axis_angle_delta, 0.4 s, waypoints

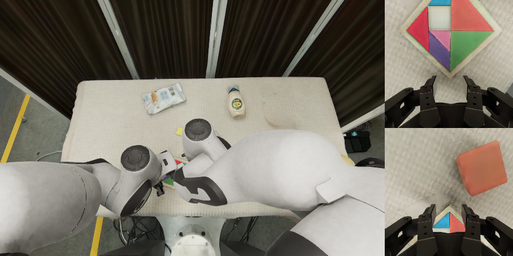R 397 -19 39, -1 1 -100, -90 -44 0, 41. L 324 127 39, 0 0 -100, -90 -45 0, 41. Camera 183 -17 866, 40 2 -92, 1 -100 -1

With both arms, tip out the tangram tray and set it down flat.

right position: -0.1 -0.1 -0.5; rotation: -0.79 -0.45 0.42 0.1; gripper: 4.1
left position: -0.1 0.1 -0.4; rotation: 0.12 -0.79 -0.61 0.1; gripper: 4.1
